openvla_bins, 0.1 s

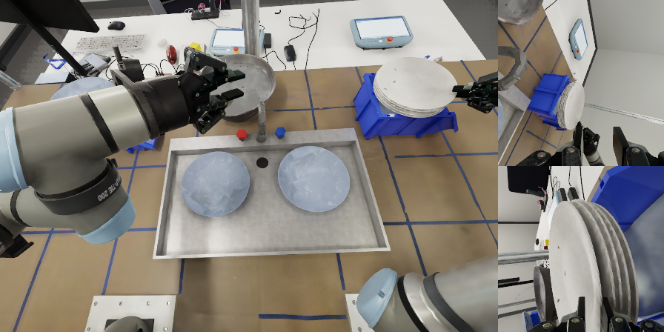R 630 -225 598, -72 -27 64, 41 58 70, 17. L -22 -145 353, 74 -44 51, 11 -67 -74, 31. Camera 687, -6 -41 -91

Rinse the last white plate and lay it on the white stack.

131 129 126 127 130 127 50 128 128 128 128 128 128 90
